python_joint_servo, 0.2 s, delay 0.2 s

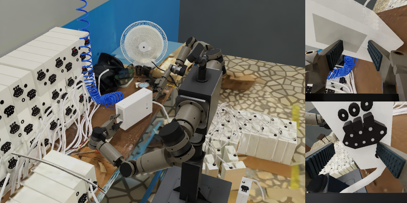R joints -20 40 147 112 41 16 -146, 363 -147 124, 12 93 -35, 90 -25 -36, 70. L joints 33 82 -57 -54 -109 71 142, 467 120 115, 2 -99 -14, -36 13 -92, 44. Camera -300 1452 1290, 31 -76 -56, -93 -38 0
right.servo_j([-0.353, 0.698, 2.570, 1.961, 0.714, 0.284, -2.556])
right.gripper.move(0.070)
left.servo_j([0.570, 1.423, -0.994, -0.949, -1.898, 1.231, 2.476])
left.gripper.move(0.044)

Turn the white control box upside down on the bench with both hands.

right.servo_j([-0.174, 0.732, 2.457, 1.893, 0.644, 0.390, -2.286])
right.gripper.move(0.066)
left.servo_j([0.601, 1.355, -0.972, -1.160, -1.893, 1.170, 2.217])
